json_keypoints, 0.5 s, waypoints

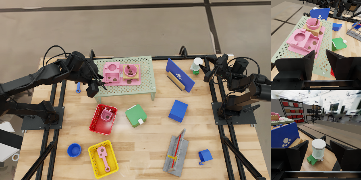R 278 -374 115, 69 69 -20, 71 -71 1, 60. L 135 173 194, 16 -71 -69, -95 -30 9, 31. Camera -308 7 1020, 43 0 -90, -2 -100 -2
{"right": {"points": [194.9, -457.3, 139.1, 249.6, -345.8, 114.8, 306.5, -402.6, 115.2]}, "left": {"points": [116.5, 257.8, 277.2, 111.2, 165.5, 196.7, 159.3, 180.7, 192.0]}}

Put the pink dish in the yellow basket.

{"right": {"points": [194.9, -457.3, 139.1, 249.4, -345.5, 114.9, 306.9, -403.0, 115.3]}, "left": {"points": [150.9, 248.8, 267.0, 127.5, 164.5, 181.6, 174.0, 164.4, 181.7]}}
